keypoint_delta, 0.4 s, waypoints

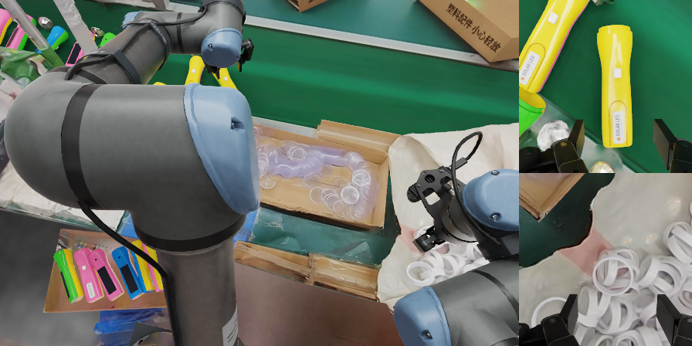R 388 628 160, 29 95 11, 82 -30 48, 69. L -85 658 638, -7 98 17, 91 -1 41, 62. Camera 768, 1 90 43, 100 -1 0

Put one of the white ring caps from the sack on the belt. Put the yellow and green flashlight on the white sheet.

R499510501498501496504498502 L504512514502501501495500496
